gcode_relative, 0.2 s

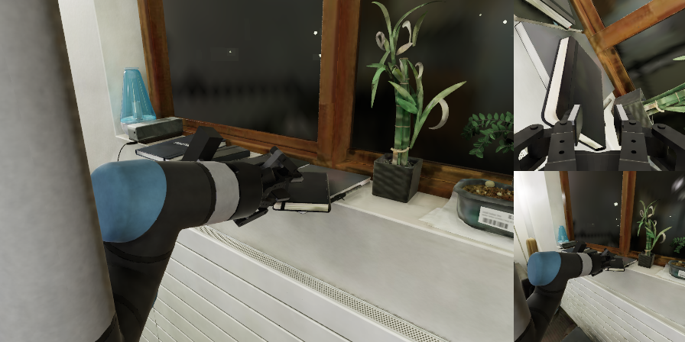R 594 -178 61, 96 4 -27, 26 -46 85, 31. Camera 189 -481 271, 70 63 -34, 66 -75 -2

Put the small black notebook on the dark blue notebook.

G91 G1 X-14.6 Y-3.1 Z-13.6 A-10.2 B-6.4 C3.3 S30.4
